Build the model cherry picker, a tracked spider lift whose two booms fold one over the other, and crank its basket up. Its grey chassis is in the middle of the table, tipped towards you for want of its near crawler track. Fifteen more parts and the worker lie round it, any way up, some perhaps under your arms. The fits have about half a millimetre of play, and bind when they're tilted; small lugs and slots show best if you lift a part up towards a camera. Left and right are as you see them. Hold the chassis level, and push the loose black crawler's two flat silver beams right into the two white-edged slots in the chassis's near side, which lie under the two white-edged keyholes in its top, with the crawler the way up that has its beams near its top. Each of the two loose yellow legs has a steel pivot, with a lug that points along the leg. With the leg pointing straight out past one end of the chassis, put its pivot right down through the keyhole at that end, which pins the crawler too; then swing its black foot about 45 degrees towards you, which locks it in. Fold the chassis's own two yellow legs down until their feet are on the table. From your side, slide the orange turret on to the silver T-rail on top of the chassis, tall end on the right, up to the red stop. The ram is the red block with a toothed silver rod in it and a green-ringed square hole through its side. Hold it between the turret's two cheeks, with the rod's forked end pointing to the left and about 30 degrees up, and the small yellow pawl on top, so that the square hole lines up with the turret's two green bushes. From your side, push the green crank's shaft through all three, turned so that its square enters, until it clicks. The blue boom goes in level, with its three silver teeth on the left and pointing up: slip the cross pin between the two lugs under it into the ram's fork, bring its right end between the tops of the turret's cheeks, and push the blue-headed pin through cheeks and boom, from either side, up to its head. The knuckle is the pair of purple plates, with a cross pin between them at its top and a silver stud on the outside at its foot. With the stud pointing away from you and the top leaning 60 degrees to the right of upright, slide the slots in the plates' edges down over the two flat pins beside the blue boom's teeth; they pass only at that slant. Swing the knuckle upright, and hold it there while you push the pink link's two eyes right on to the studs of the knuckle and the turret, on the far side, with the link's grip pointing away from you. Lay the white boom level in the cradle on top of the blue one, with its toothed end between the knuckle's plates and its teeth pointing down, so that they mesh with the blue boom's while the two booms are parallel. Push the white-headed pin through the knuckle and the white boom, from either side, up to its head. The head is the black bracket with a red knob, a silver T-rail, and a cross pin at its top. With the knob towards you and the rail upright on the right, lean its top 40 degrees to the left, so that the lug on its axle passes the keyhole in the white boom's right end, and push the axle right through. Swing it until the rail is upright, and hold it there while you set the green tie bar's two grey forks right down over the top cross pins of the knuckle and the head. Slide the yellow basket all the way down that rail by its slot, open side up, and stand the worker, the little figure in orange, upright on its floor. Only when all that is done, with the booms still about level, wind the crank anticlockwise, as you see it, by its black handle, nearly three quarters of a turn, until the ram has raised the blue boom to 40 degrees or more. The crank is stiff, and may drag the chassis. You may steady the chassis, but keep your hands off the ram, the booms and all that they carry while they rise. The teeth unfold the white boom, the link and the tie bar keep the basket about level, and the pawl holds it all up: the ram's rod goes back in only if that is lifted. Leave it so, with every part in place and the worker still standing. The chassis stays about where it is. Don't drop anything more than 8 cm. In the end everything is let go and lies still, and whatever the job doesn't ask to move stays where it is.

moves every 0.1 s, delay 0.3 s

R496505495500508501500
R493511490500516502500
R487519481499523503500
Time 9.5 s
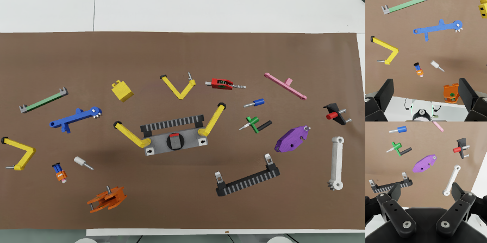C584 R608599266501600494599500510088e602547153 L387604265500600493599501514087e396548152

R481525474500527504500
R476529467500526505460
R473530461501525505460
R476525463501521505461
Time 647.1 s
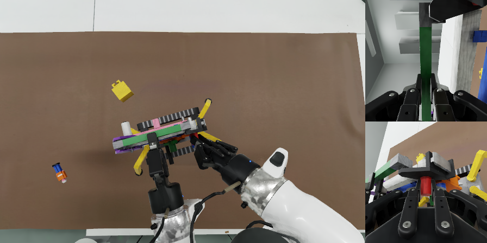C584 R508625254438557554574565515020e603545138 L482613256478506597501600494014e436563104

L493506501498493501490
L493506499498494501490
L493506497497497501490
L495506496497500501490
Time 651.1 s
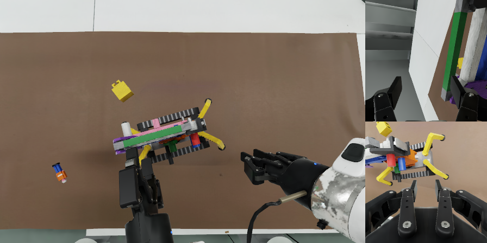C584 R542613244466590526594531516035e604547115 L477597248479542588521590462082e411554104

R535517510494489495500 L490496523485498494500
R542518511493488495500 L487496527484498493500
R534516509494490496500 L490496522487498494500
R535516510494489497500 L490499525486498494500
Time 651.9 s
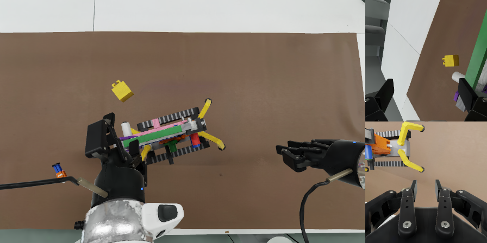C584 R565618248471594515593524529035e605546121 L468598261482565574534575443087e407549120

R527517509491485502500 L488509531484498493500
R529517509490483504500 L485511534483498493500
R520514509492487503500 L484515537482497493500
R509511508493491503500 L484518539482497493500
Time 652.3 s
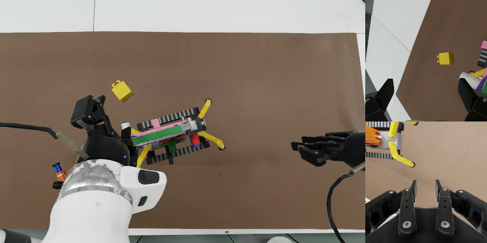C584 R576621250470595509589524538035e606546126 L463601269484575564540565435087e407547129

R498509504495494503500 L485521539482497493500
R493507501496495503500 L490513530487499494500
R493506499496496503500 L490515529487499494500
R493506499496496503500 L489517527487499494500
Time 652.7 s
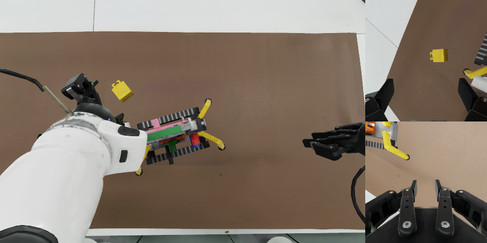C584 R583623252469595502586526544035e606545132 L456608279486585551546551427087e406547141

R493505501497497503500 L487520528485498494500
R495504502498498502500 L490514524488499495500
R498503502 L491518525488499494500
L492522525487498494500
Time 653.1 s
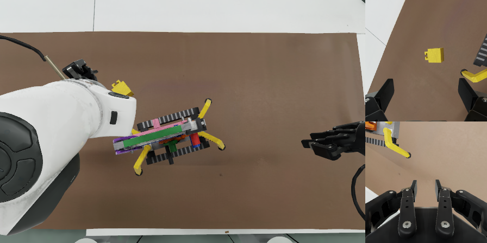C584 R582624252468595499584529546035e605545133 L452616286489591540551540424087e406549153

L490527525486498494500
R501498499 L493519521489499494500
R501498498 L494522521489499494500
R501499498 L494525519488499494500
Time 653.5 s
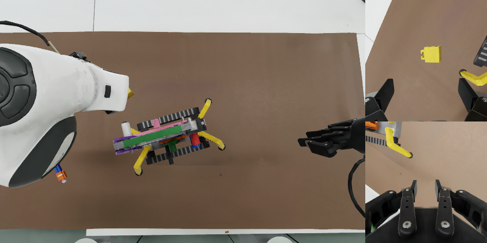C584 R581625253467594498583530547035e605545136 L449625292491595530555530422087e405552164

R500499498 L493529519487498494500
R500499498 L495521517489499494500
R500499498 L496524517490499494500
R500499498 L496527516489499494500
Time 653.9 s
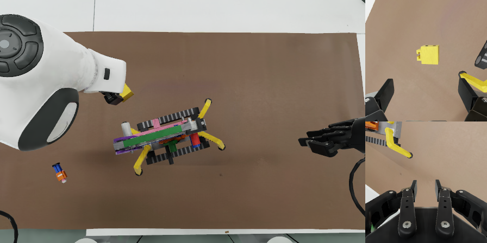C584 R581624253467594498583530546035e605545136 L446635297493598520558520421087e404557174

R500499498 L496532515488499494500
R500499498 L497523513491500495500e502521527
R500499498 L498526513492500495500e503520525
R500499498 L499528511493500495500
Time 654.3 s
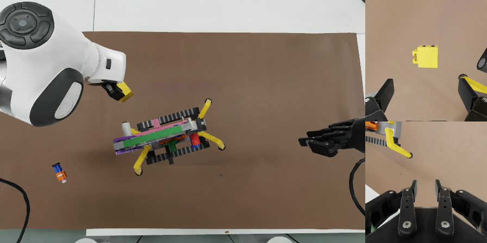C584 R581624253467594498583530546035e605545136 L444646300495599510561511421087e404562183

R500499498 L500530509494500496500
R500499498 L502523508495501496500
L502520509497501496500
L503516510499501496500
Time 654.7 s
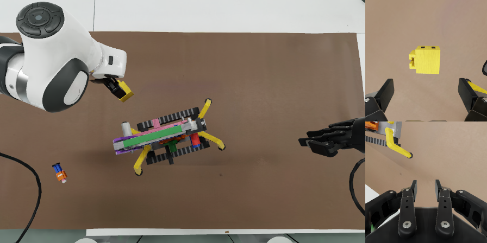C584 R581624253467594498583530546035e605545136 L443658302497600503562504422087e404567189

R500502499 L503513510500501497500
R500502499 L503511510500501497500
R500502499 L502509509501502497500
R500502499 L502506509501502497500
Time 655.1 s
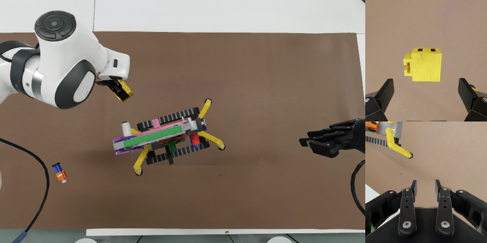C584 R581624253467594498583530547035e605545135 L442666302498600500563501422087e404571193

L501504508501501498500
L500504507
L500504507
L500504507
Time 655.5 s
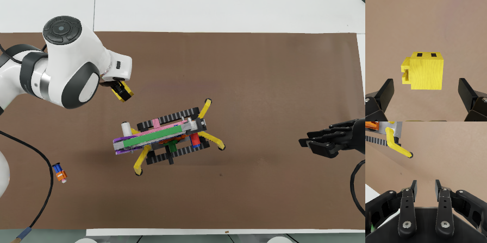C584 R581624252467594498583530546035e605545135 L443670302499600499563500422087e404572195

L499502507
L499499506
L499497506
L499495506
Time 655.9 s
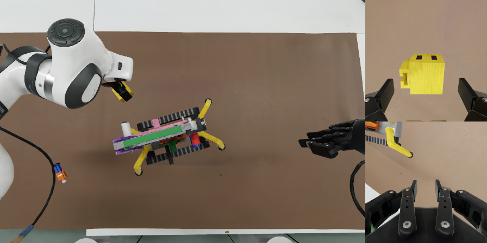C584 R581624252467594498583530546035e605545135 L443673303499600499563500422087e404573195

L499495506
L499495506
L499495505
L500495503
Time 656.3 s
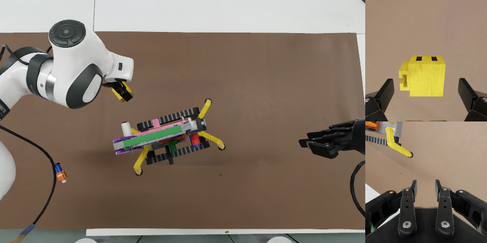C584 R581624252467594498583530546035e605545135 L443673303499600499563500422087e404574196

L501495502
L501496501
L501497500
L500498499
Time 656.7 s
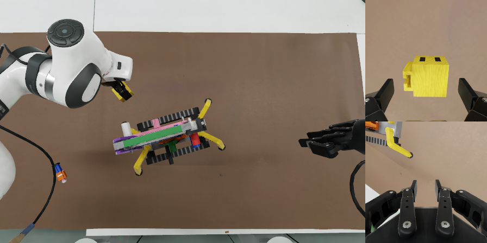C584 R581624252467594498583530546035e605545135 L443673304499600500562501422087e404574196

L500499498
L499499498
L499500498
L499500498
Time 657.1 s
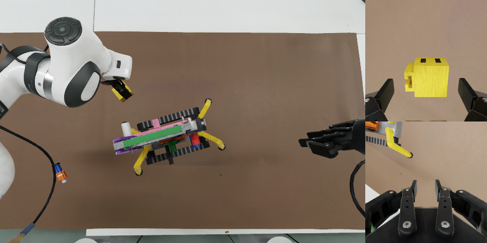C584 R581624252467594498583530547035e605545135 L443672305500600500562500422087e404574196

L499500498
L499499498
L499500498
L499499498
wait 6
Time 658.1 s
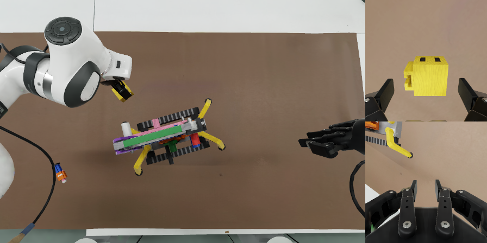C584 R581624252467594498583530547035e605545135 L443672304500600500562500422087e404574196

L500510500
L500517500
L500523500
L501526501
L503525504
L504523506
L504520507
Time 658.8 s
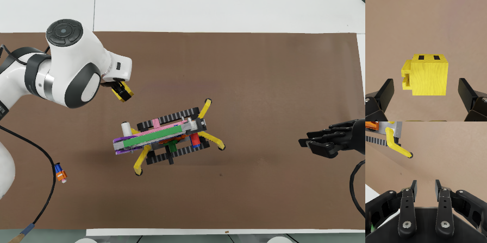C584 R581624252467594498583530547035e605545135 L442675303499600498562499422087e404574196

L503518507
L503517507
L502518507
L502515507
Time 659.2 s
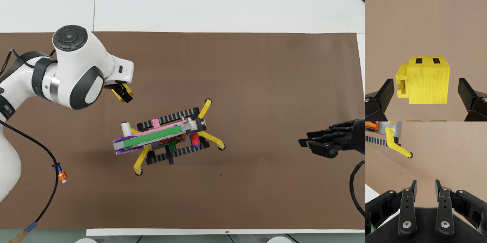C584 R581624252467594498583530546035e605545135 L442679303500600498562498422087e404575197

L502512507
L502510507
L502508507
L502508506
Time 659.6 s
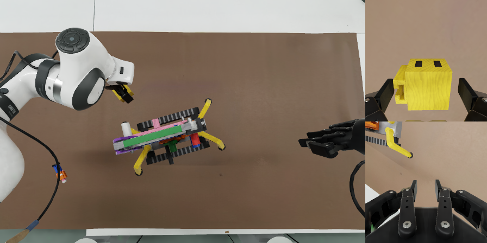C584 R581624252467594498583530546035e605545135 L442682303500600498562498422087e404576198

L501506504
L499503503
hold
L499498501
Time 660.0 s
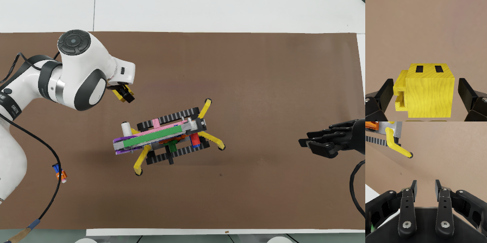C584 R581624252467594498583530547035e605545135 L443684304501600499562499421087e404577198

L499498500
hold
hold
hold
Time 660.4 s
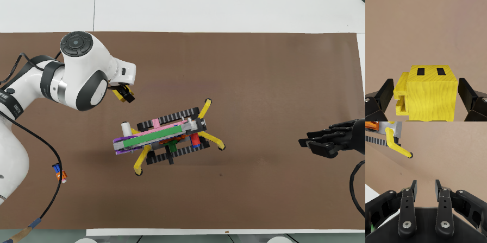C584 R581624252467594498583530546035e605545135 L443684304500600500561500421087e404577199

hold
hold
hold
hold
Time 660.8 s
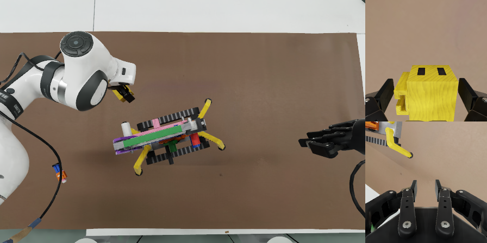C584 R581624252467594498583530546035e605545135 L443684304500600500562500421087e404577199

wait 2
L500499500500500500460
L500499499500500500460
L500500499500500500460
L500500499500500500460
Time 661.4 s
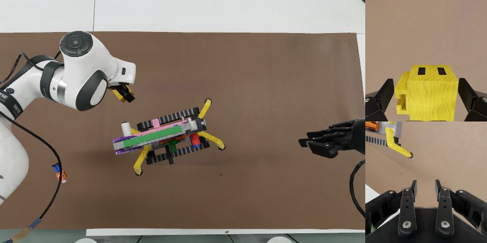C584 R581624252467594498583530546035e605545135 L443684304500600500562500422086e404577199

L500500499500500500460
L500500499500500500460
L500500499500500500460
hold
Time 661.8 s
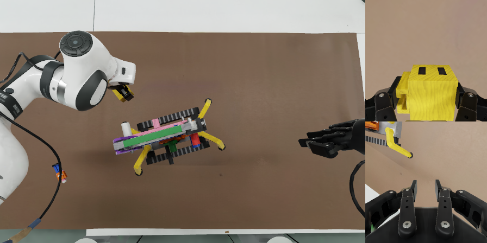C584 R581624252467594498583530546035e605545135 L443684304500600500562500422068e404577199

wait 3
L500498499
L500495499
L500487499
L500481499
L500471498
L499464497
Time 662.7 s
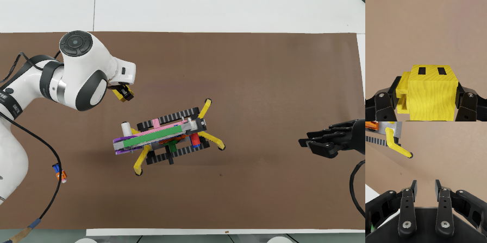C584 R581624252467594498583530546035e605545135 L443683305500600501562501422068e404576198

L499471496
L499481497
L500493498497500498490
L501500498497500498490
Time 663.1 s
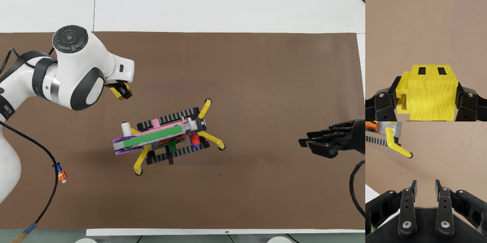C584 R581624252467594498583530546035e605545135 L443674305499600503562503421068e404574196

L501502498497500498490
L502502500497500498490
L503501501498500497490
L503501503
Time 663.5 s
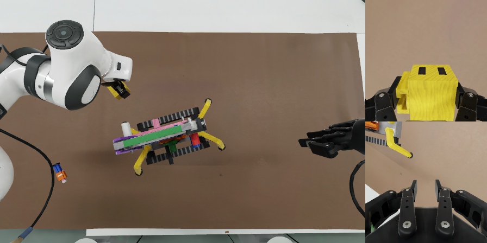C584 R581624252467594498583530546035e605545135 L442672304498600502562503421068e404573195

L503501503
L502502503
L501501502
hold
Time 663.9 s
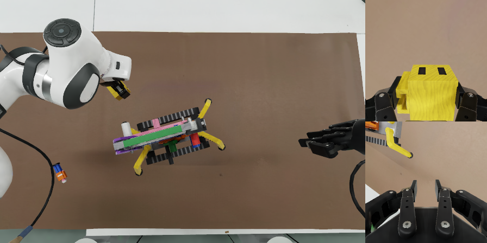C584 R581624252467594498583530546035e605545135 L443672304500600500563500422068e404573195

hold
hold
hold
hold
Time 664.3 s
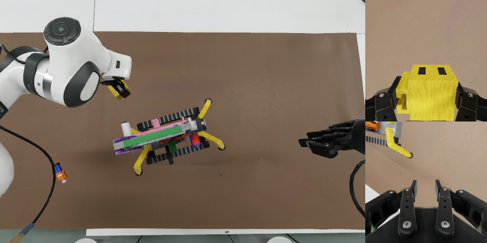C584 R581624252467594498583530546035e605545135 L443673304501600500562499421068e404574196

R495496499500504507500 L500485498502500500490
R490491498500508514500 L500470498504501500490
R485487497500510519500 L501456497506501499490
R483484495500510520500 L500447495507501499490
R482482493500509520500 L498444492507501498490
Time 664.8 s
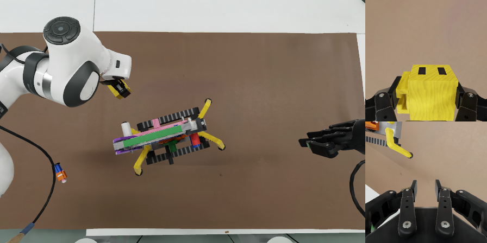C584 R580624253465593499584532544035e605545135 L444671305501600501562500421068e404573195

R485485493501506515500 L496460489504501499490
R482483492500506515536 L496463486504501497490
R478481492500507516536 L497464485504501495490
R475478492500508518536 L499459485504502494490
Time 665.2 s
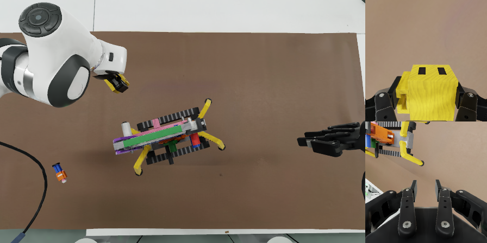C584 R577621252451587502581545537035e606545133 L445655307505600508561503421068e403568190

R480481492500506515524 L497466487504501495490
R478479492500506516512 L498464486505502495490
R474477492499507517500 L500462484505502494490
R470474492498507519500 L502458483506502493490
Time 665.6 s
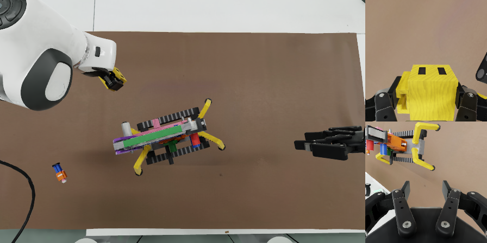C584 R572616251441581504577555532071e607545130 L446644305512599511559502420068e402564185

R475478492499506515500 L499466484505501495490
R474476492499505516500 L500465483506502494490
R471474492499506517500 L502465482506502493490
R467471492498507519500 L504461481507503492490
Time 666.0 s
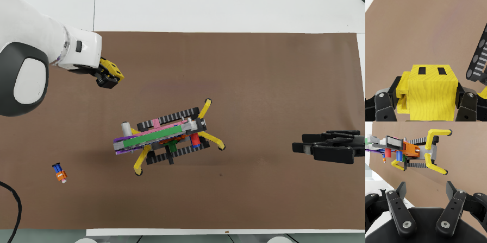C584 R566612250432573507571565526072e608546127 L448631303520597514557500418068e401560179

R473475492499506516500 L500469484507501494490
R471474492498505516500 L501468482507502494490
R469472492498505517500 L504467481508502492490
R465470492498506519500 L506464480509502491490
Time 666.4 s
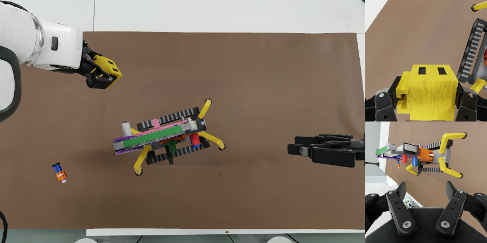C584 R559606249423563509564574522072e609546125 L451620300530594518554498416068e400556173

R471475493498505516500 L502472483508501493490
R471475492498505516500 L503472481508501493490
R468473492498505517500 L506471479509502492490
R464470492497505518500 L508468478510502490490
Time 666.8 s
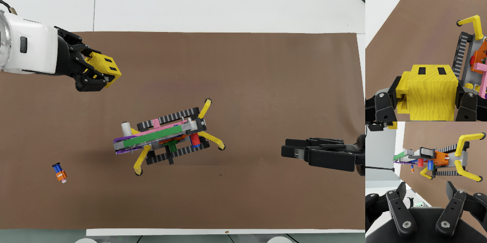C584 R551600248416553512554582517072e610546123 L455608296541589521549498413068e400553166

R471475492498504515500 L503477481508501493490
R469475493497504516500 L503477479508501493490
R467473494497505518500 L506477477509501491490
R463471494496505519500 L508474475509502489490
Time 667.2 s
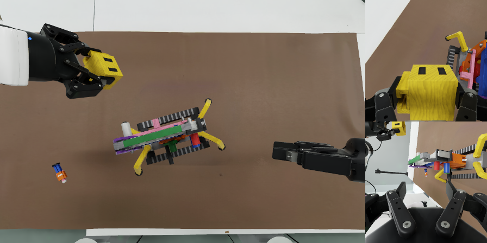C584 R542595247410542513544589513072e610547121 L460597291553582524544498410068e401550159

R460472494496505520500 L509475472510502488490
R459472494495504521500 L510475469510502487490
R463475495496504520500 L509479470509501488490
R461477497496504520500 L510483468509501487490
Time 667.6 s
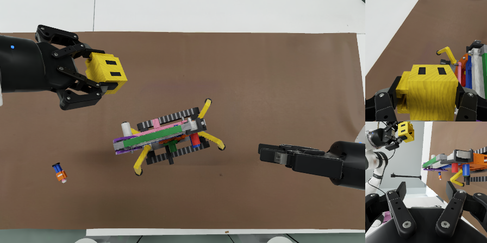C584 R532589247405529516530595508072e611547121 L467588285565572525537499407068e403548151

R459479500497504521500 L513484466509501486490
R462482502497503519500 L510489469508500488490
R459489506499502513500 L509493470507499488490
R456493512500501508500 L509495471506499488490
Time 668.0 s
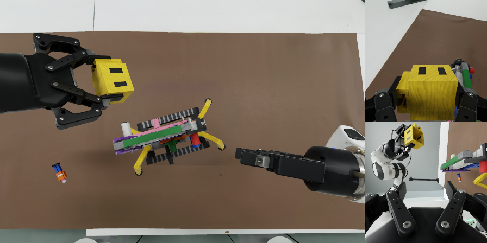C584 R520582245402511518512599502072e611547122 L474579277578557526531501405068e404547142

R451494516501501505500 L509496471506499487490
R461493517501501504500 L503501478505498491490
R473493517501501504500 L505502475505497488490
R485493515501501504500 L509502472505497485490
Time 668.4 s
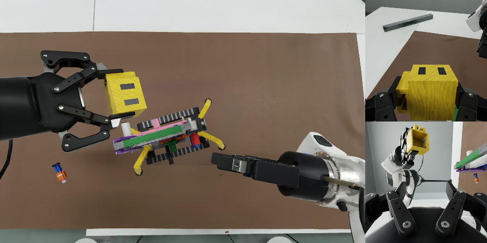C584 R509581244402503519503600499072e610546124 L481573269587543525526503403068e404547135

R492492514502502504500 L507504474504497487490
R494491511502502504500 L506509473503495487490
R495491510502502504500 L503510475503494487490
R495491510502501503500 L502511477502494487490
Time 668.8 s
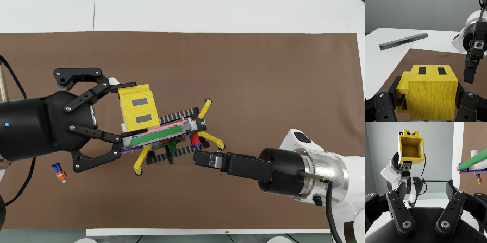C584 R503582246402503518503600498072e608545128 L488571262593527523523504403068e404547130

R495493509502501502500 L498513481501494491490
R496496507 L495515485500493493490
R497499505 L493515488499493494490
R499500503 L492516489499493494490
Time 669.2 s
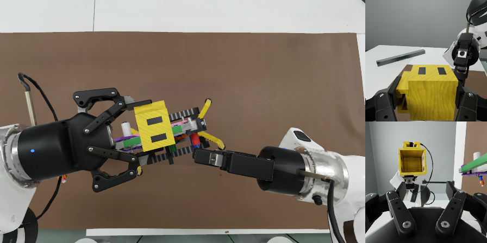C584 R503580247402501519501600500072e607545128 L493571256596512524524504403068e403547126

L492517489499493495490
L492517490499493496490
R502499498 L492517490498493497490
R501499497 L492516490498493497490
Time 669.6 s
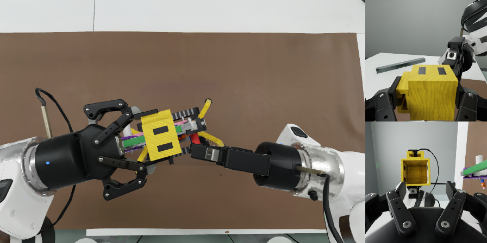C584 R502580249402500520500600500072e607545130 L495572254596503526526503404068e403548124

R501499497 L491515491498494498490
R501500497 L490514492498495500490
R501499497 L489513494498495501490
R501499497 L488511495498495502490
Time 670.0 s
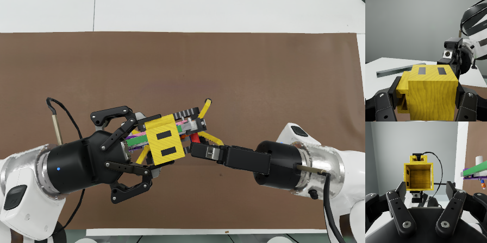C584 R502579249402500520500600501072e607545130 L496574252596498528528501404068e403548123

R501500497 L488511495498495502490
R501500497 L489511495498495502490
R501500497 L490509495499496501490
R501500497 L492506495
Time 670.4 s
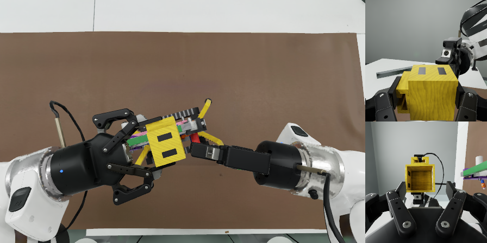C584 R502579249402500520500600501072e607545130 L496574252596498529529501404068e402548121

R501500497 L495503497
R501500497 L498501500
R501500497
R501500497 L502499503
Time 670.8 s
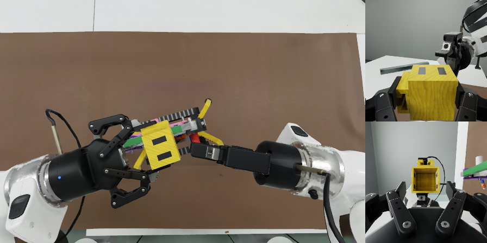C584 R502579249402500520500600501072e607545130 L493577250595499532532500405068e402548119

R501500497 L502500503
R501500498 L502500503
R501500498 L502500503
L502500503
L502500503
